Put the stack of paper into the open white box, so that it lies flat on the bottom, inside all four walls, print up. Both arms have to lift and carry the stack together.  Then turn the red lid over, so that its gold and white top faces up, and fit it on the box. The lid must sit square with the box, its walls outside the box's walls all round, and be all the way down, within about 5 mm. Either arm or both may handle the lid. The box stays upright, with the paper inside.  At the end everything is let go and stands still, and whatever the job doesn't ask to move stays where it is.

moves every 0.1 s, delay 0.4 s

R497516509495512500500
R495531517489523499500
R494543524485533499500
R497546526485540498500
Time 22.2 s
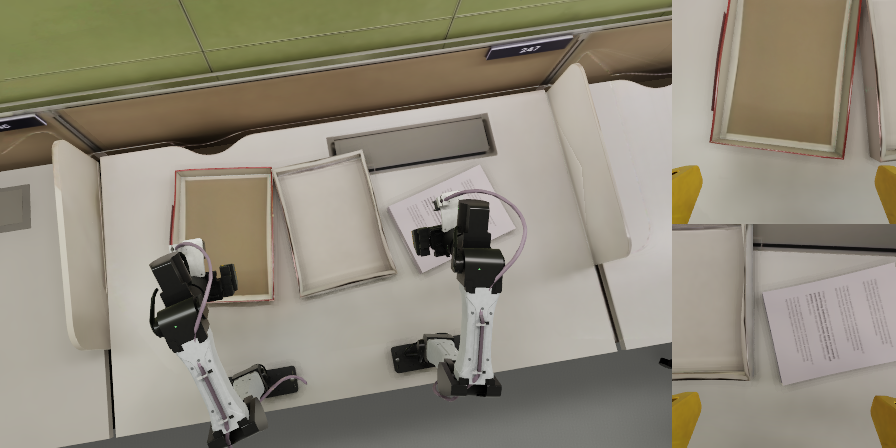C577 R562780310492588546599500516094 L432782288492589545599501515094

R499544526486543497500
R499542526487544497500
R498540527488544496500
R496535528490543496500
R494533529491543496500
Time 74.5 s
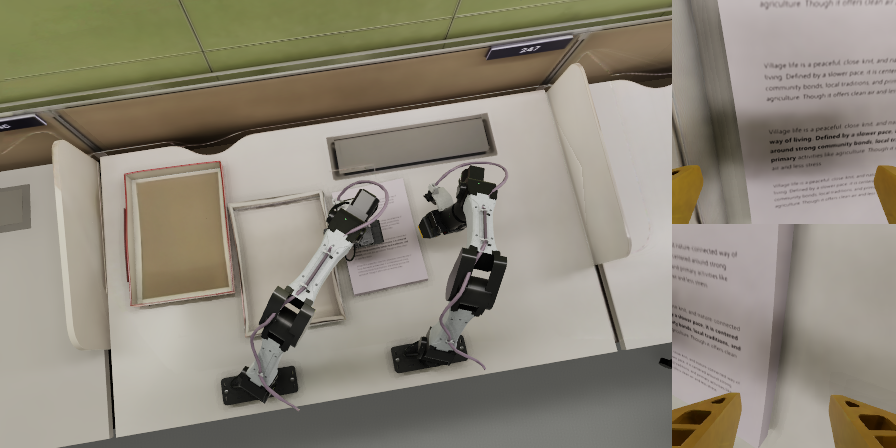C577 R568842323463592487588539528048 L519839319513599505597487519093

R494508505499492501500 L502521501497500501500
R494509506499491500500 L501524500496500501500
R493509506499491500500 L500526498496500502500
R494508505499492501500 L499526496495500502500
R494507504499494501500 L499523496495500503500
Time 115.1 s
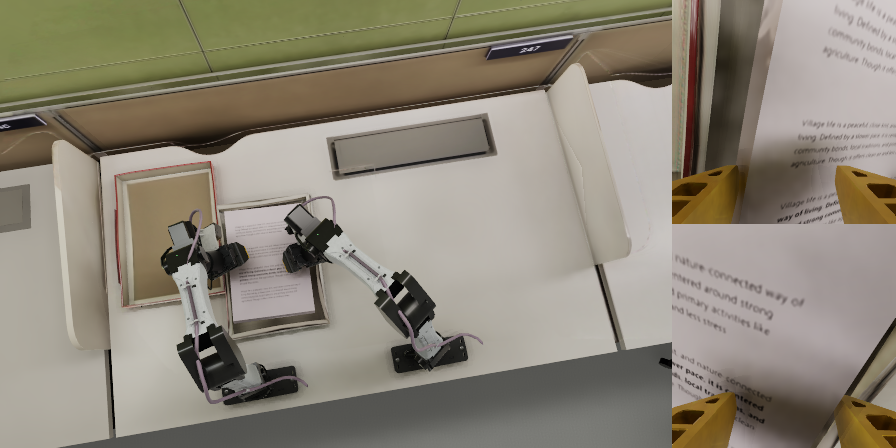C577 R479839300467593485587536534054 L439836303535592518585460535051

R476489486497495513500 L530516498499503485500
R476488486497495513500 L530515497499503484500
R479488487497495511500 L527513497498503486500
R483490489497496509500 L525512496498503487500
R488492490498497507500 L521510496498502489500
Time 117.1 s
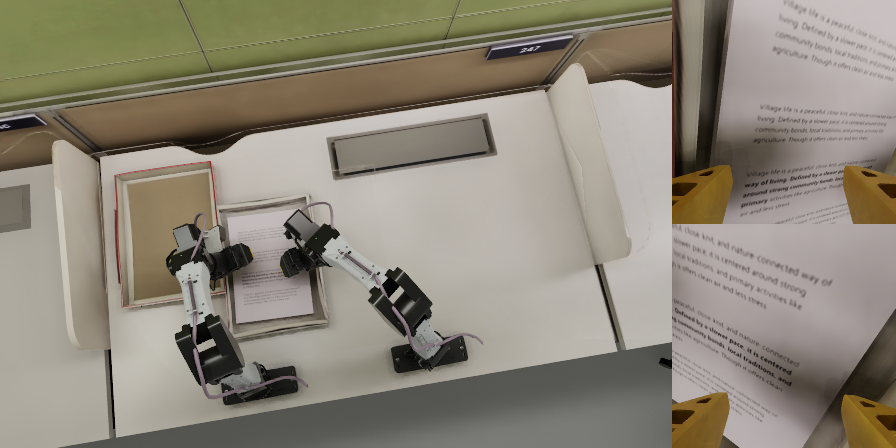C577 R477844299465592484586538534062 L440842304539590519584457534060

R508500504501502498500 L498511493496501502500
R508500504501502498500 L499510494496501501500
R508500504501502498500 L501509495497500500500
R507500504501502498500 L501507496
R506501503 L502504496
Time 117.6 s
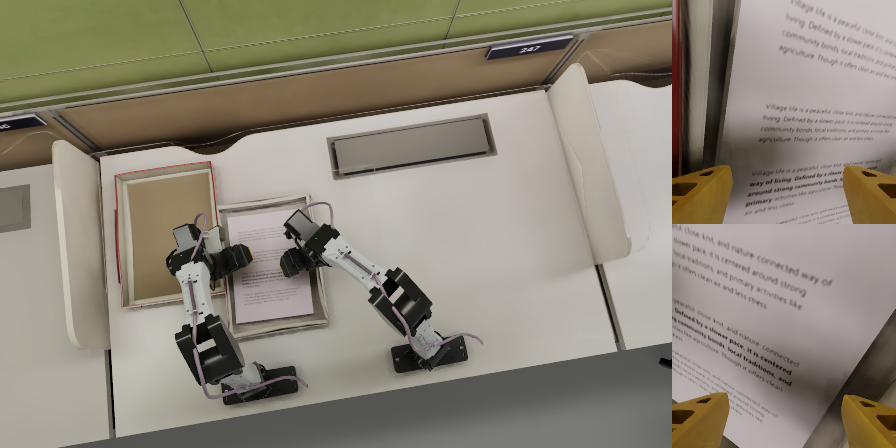C577 R477844299465592484586538534062 L439843304537591518585459534060

R504502502 L501503497
R503502501 L502503497
R502502501 L502503497
R501502500 L501503497
R501502500 L501503497
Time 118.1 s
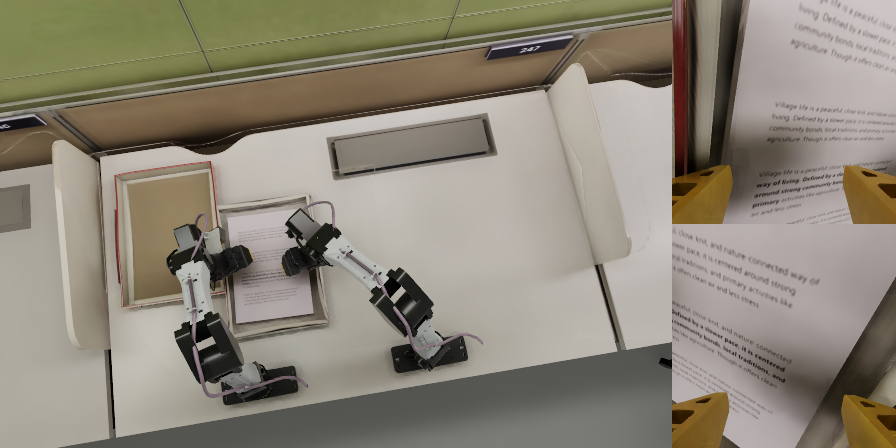C577 R479843299466593485587537533062 L439844303536592516585460534060

R501502500 L501503497
R501502500 L501503497
R501502500 L500503497
R501502500 L500503497
R501502500 L500503498
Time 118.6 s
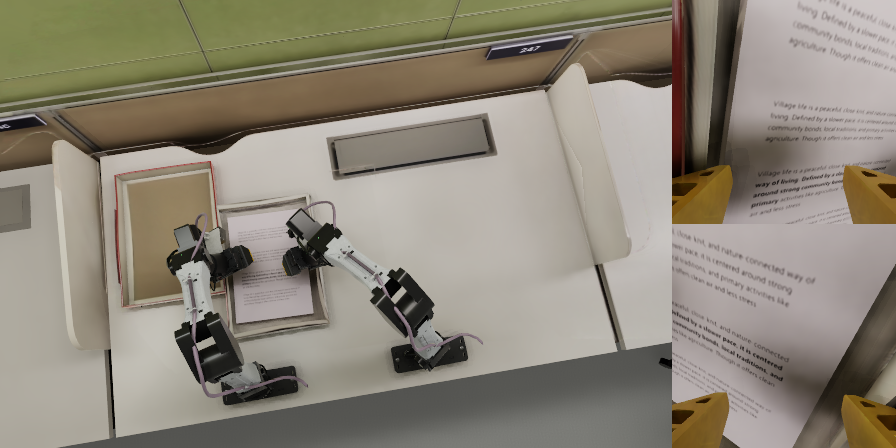C577 R479843299466593485587537533062 L440844303537591516585460534060

R501502500 L500502498
R501502500 L500503498
R501502500 L500503498
R500494500 L501494498
R499485500 L501485498
R499477504503502497491 L497475500
R498471509507505496491 L492465509503500502500
R493472517511506498492 L474466521509500506500
R487473522512506501500 L460471528515501509500
R486474521512506502500 L452479524514502510500
R486477521511506501500 L450484521513503511500
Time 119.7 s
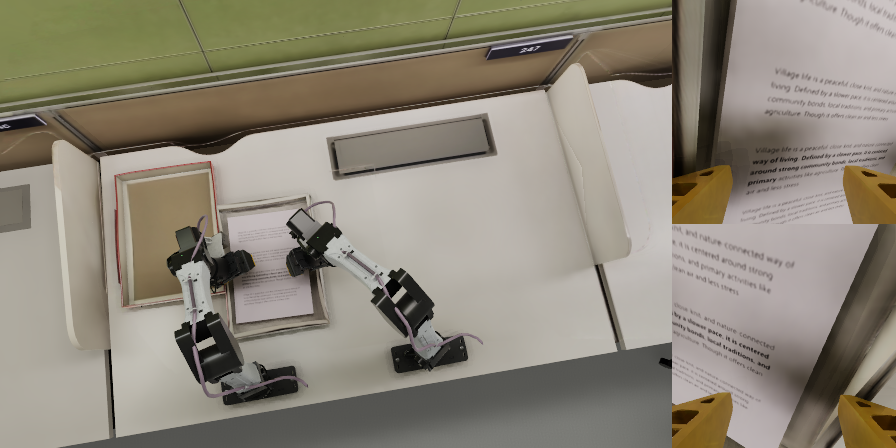C577 R485843300478597486592525530053 L441842299540591508584460538060

R487479521511506501500 L449486521513504512500
R486481521511505501500 L449486521513505512500
R487485520510505500500 L447485524514505513495
R487487521510505500500 L447485524514505513495
R487490520509505499500 L448484523513504513500
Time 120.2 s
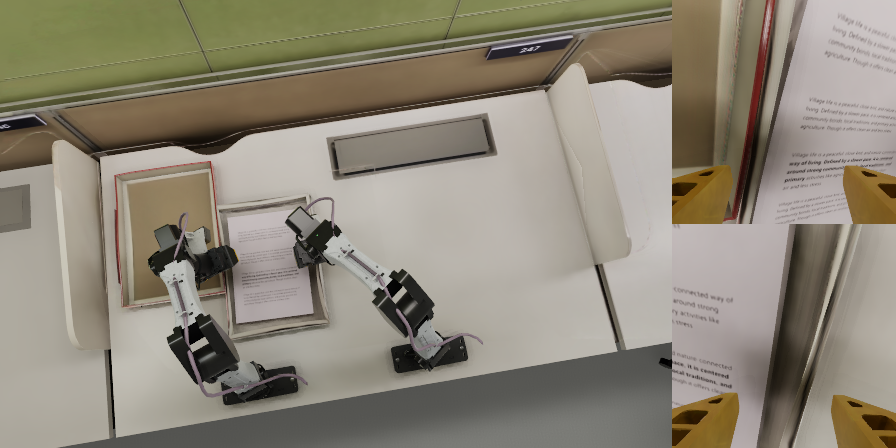C577 R487842307487599501596512525051 L427839302533593516586463535060

R488493520509506499495 L447484522513504513500
R488493520509506499495 L446484523513504514500
R488493520509506499500 L446483522513504514500
R484496515507503502500 L446483521513504514495
R482501508504501504500 L445482521513504514495
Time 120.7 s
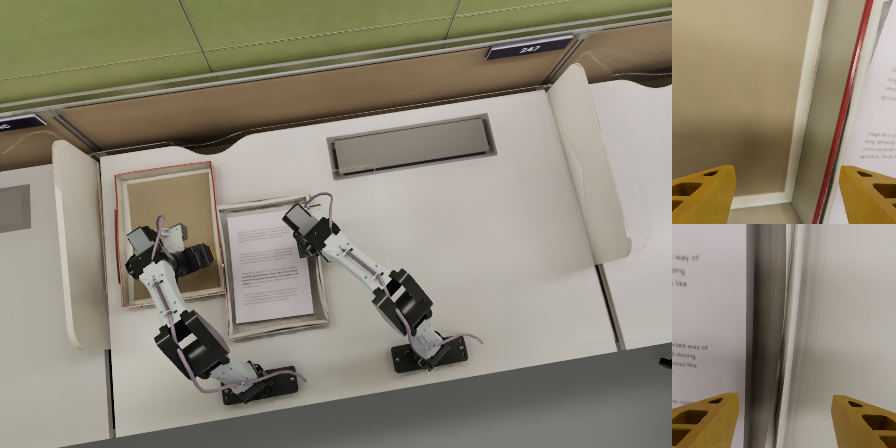C577 R490842315498599515598499517048 L410840306523594525591470529056

R480505504502500506500 L446482521513504513500
R481509500500499506500 L446482520512504513500
R482512496498498505500 L446481520513504513500
R483513495497498505500 L447481521513504514500
R482511495498498506500 L447480521513504514500
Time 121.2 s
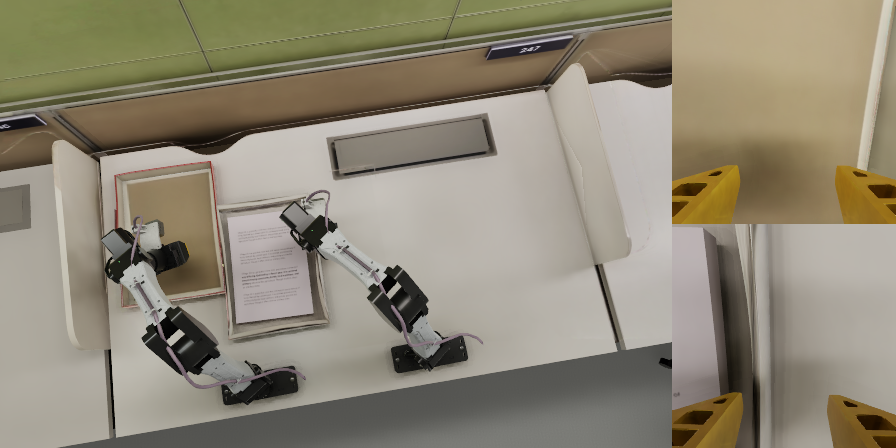C577 R491843321505597524599492511046 L392841310513593534595478524051

R482509495498498506500 L448479520513505513500
R483511494497498505500 L450479520513505512500
R484511494497498505500 L462479517511504510500
R484511493497498505491 L467478517511504509494
R484511493497498505491 L470477517510503509494
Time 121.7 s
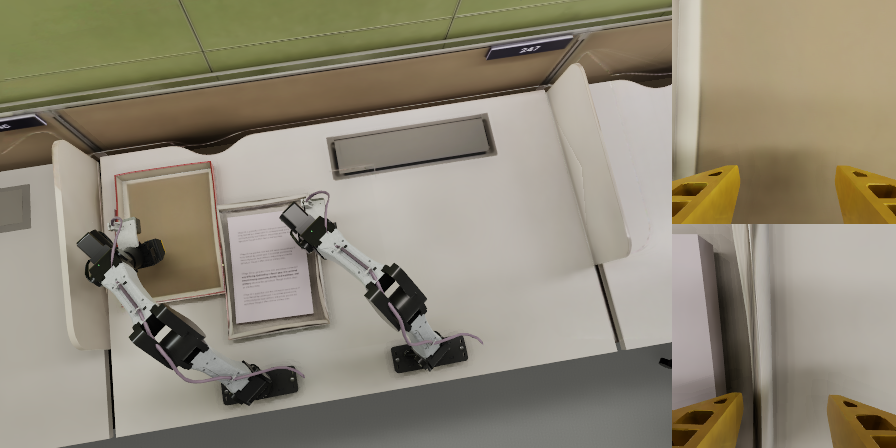C577 R491846321505597526599492510046 L374842314503591542597488519051

R486511494497498504482 L469477517511503509500
R488510494496498503482 L472478514510502508500
R491510494496499501482 L475478514509502507500
R494510495497499500485 L477478513509502506500
R495509497498499500488 L478477514509502506500
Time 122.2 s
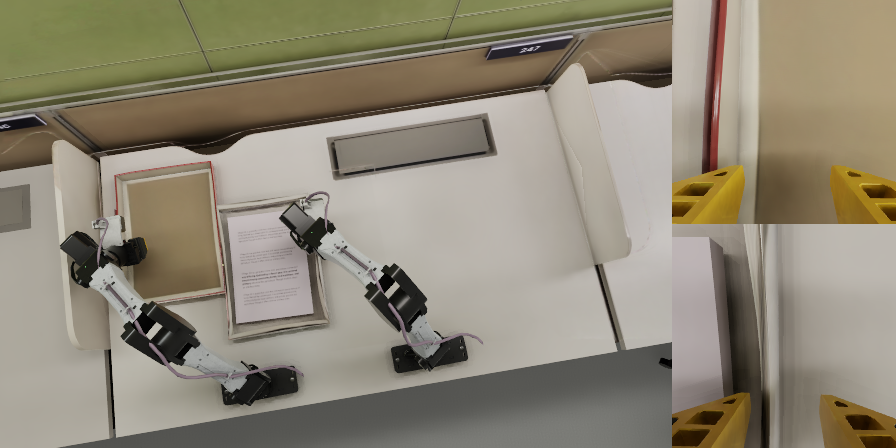C577 R489847321501597526599496511026 L363842317497588547598494516046

R499509497498500499491 L479477512508502506500
R499509496497499498495 L479478512508502507500
R498510495496499499500 L481478512508502506500
R496509496497499500500 L484478511508502506500
R496509496497499500500 L485478511507502505500
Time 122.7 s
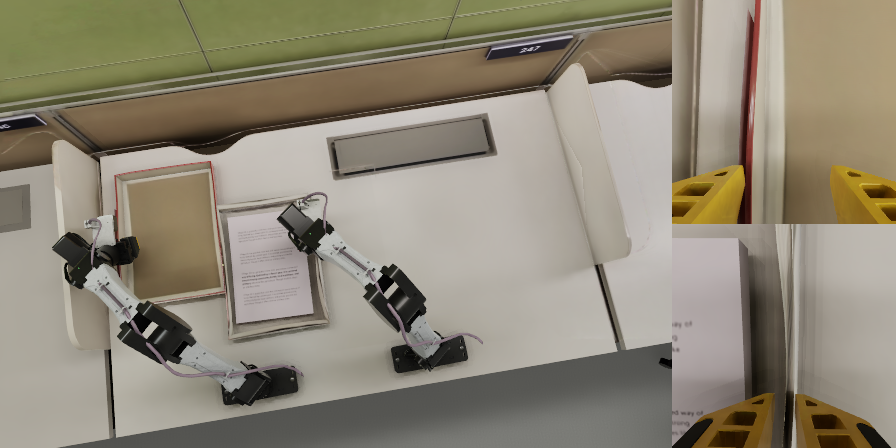C577 R487847321500596526599497512000 L358842318496587550599496516046

R496509496497499500500 L487477510507501505500
R496509496497499500500 L488478510507501505500
R496509496497499500500 L489479509507501504500
R496509496497499500500 L489479509507501504500
R496509496497499500500 L490480508506501504500
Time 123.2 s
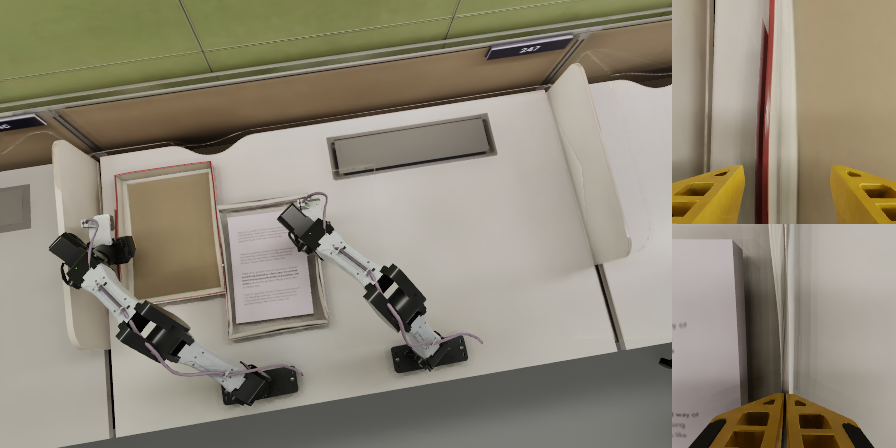C577 R487847321500597526599497511000 L356842319494586551599498515046

R496509496497499500500 L494486505504501503500
R497509496497499500500 L498493503
R496509496497499500500 L499496501
R497509496497499500500 L499496501
R497509496497499500500 L499497501
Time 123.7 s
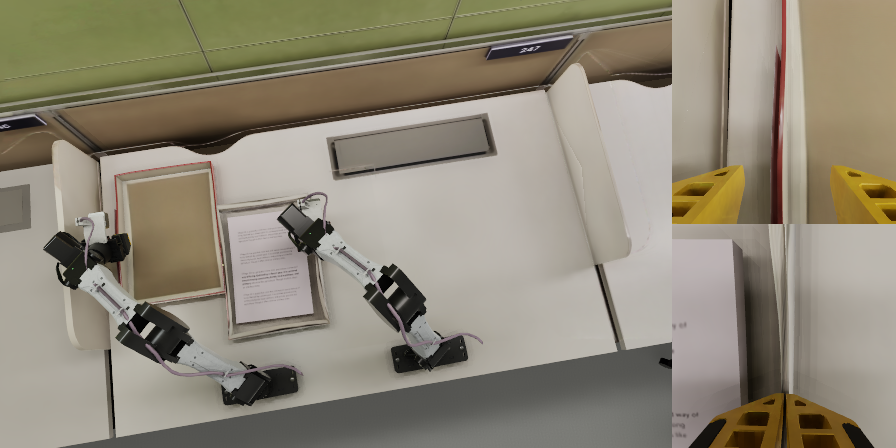C577 R487847321500597526599497511000 L354838320492583555599500514046

R497509496497499500500 L499498500
R497509496497499500500
R497509495497499500500
R497509495497499500500
R498507495496499500532
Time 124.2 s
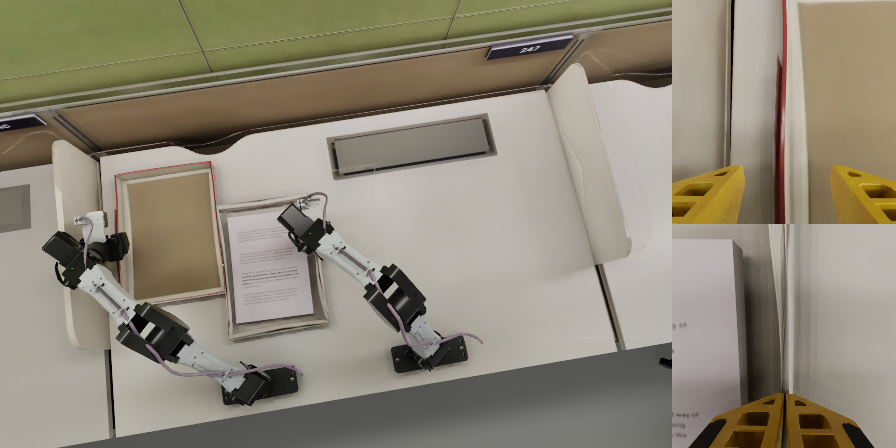C577 R487847321500597526599497511000 L354837321492583556599500513046

R498504495496499500532
R495507495496499501516
R487510494496498504500
R487513493496498504500
R487516493496498504500
R487516493496498504500
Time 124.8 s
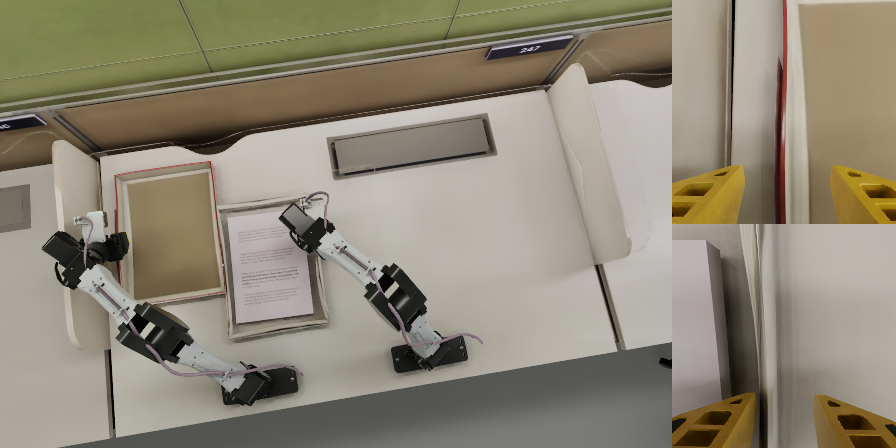C577 R490847322504596527599493510031 L354837321492583556599500513046

R487516493496498504500
R488516492496498504500
R488516492495498503500
R488516492495498503500
R488515493495498503500
R488515492495498503500
R488515492495498503500
R488516492495498503500
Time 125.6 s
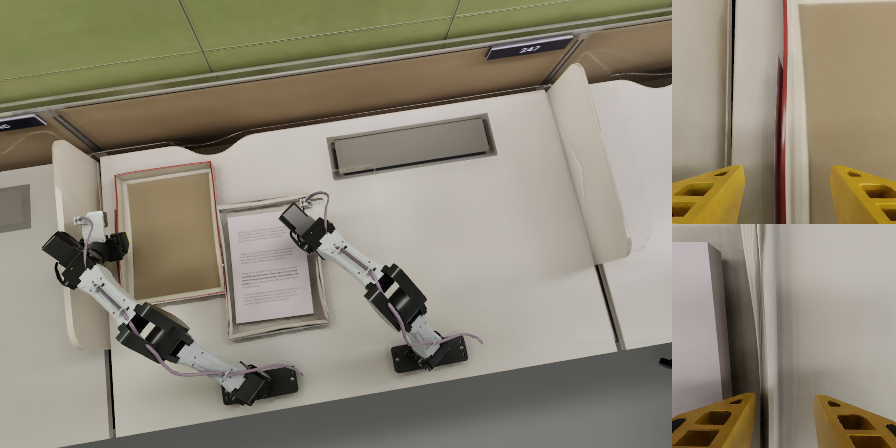C577 R490847322504596527599493510032 L354837321492583556599500513046

R488515492495498503500
R488516493495498503500
R488515493495498503500
R488515492495498503500
R488515493495498503500
R488516493495498503500
R500500500500500500500
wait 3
R497493499497499502512
R495485499495497504512
R485484496496497506506
R474484493498497507500
R472487494499497508500
R474489496500497509500
R475494495500496509500
R476498495500496508500
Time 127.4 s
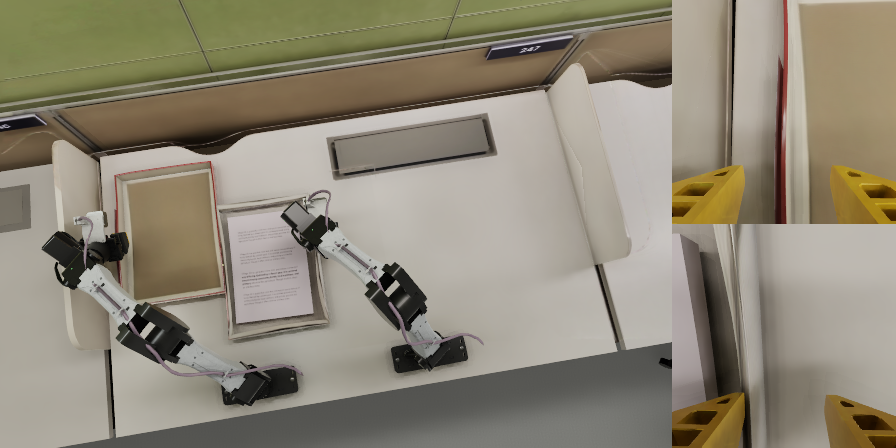C577 R493846321508597523599490509043 L354837321492583556599500513046

R477501494499496508500
R479502492498496507500
R480505492498496507500
R480508491498496506500
R481511490498496506500
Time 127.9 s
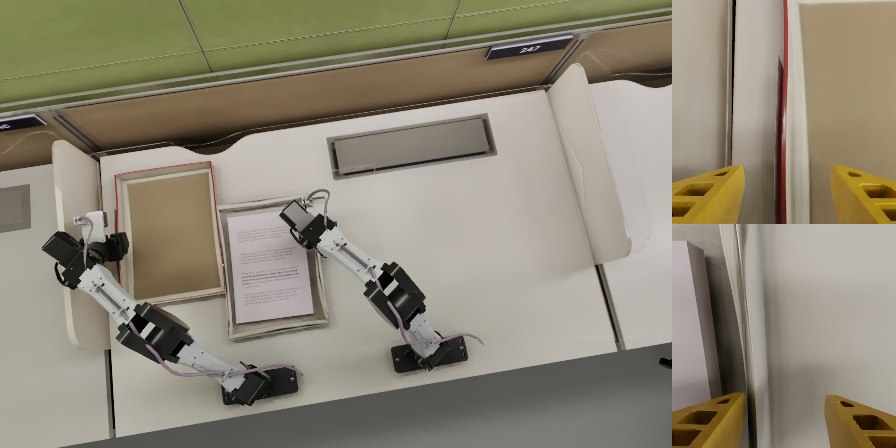C577 R492846322507597524599491509043 L354837321492583556599500513046

R482514490497496506500
R483514489496496505500
R483513488496496504500
R483513488496496504500
R483513488496496504500
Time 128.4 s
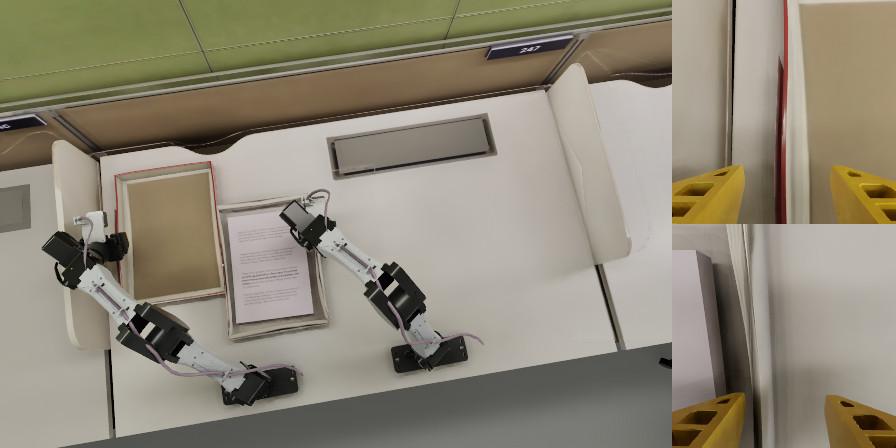C577 R491846323505596526599493508043 L354837321492583556599500514046

R483513488496496504500
R483513488496496504500
R483513488496496504500
R483513488496496504500
R483513488496496504500
R483513488495496504500
R483513488495496504500
R483513488496496504500
R483513489496496504500
R500500500500500500500
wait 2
R497501498
R497490498498497503500
R496479498496495505500
R492470498497495505500
R486461498498495507500
R475464500501496510500
R470471501503496511500
R472478497502496510500
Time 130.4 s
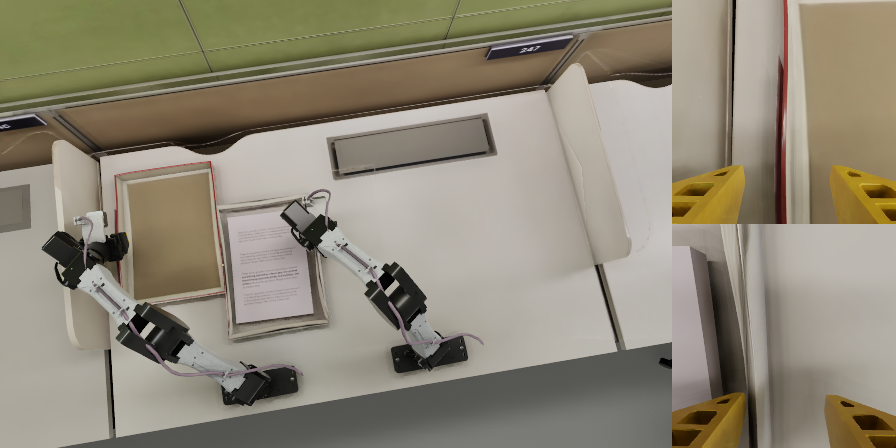C577 R494846321509597522599489509043 L354837321492583556599500514046

R472481495502496510500
R470483493502496509500
R471483493502497509500
R473483495501497509500
R476483498502498509500
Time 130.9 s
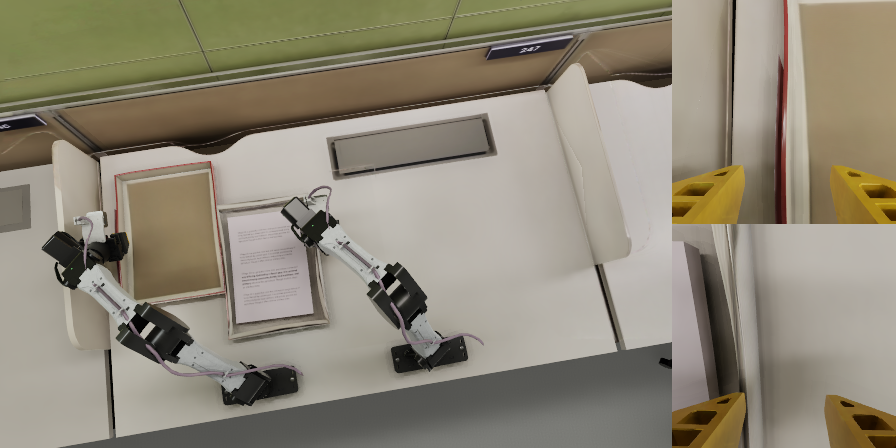C577 R493843321508597522599489510043 L354837321492583556599500513046

R477482499502498509500
R477481499502497509500
R477481499502497509500
R480483498501497508500
R486487499501498506500
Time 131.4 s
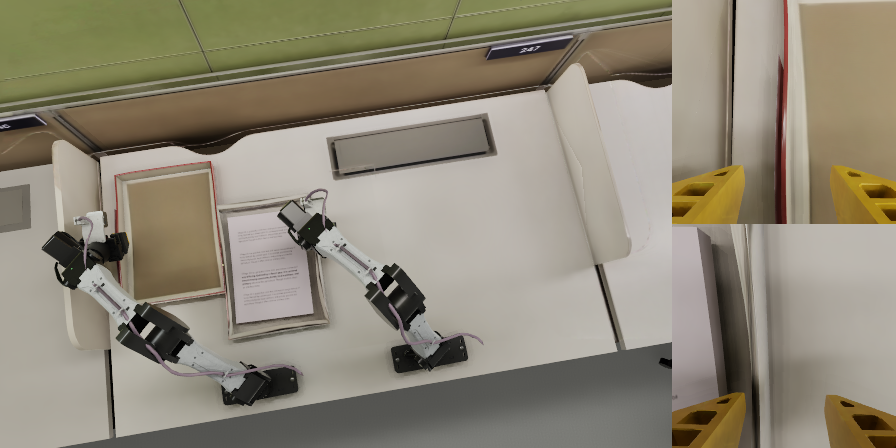C577 R492843320508597521599489510043 L354837321492583556599500514046

R492490500501499505500
R496493501501500503500
R499493500
R500493500
R500493501
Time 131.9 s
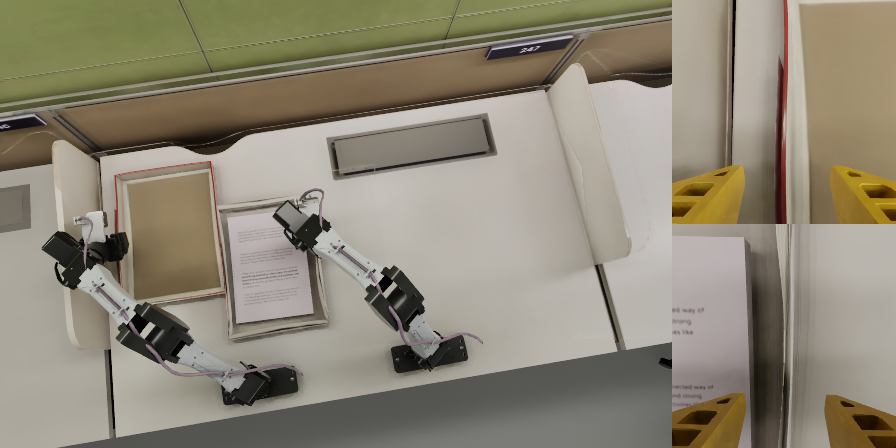C577 R486840320502598522599496512043 L354837321492583556599500513046

R500494501
R500496500
R501499500
hold
hold
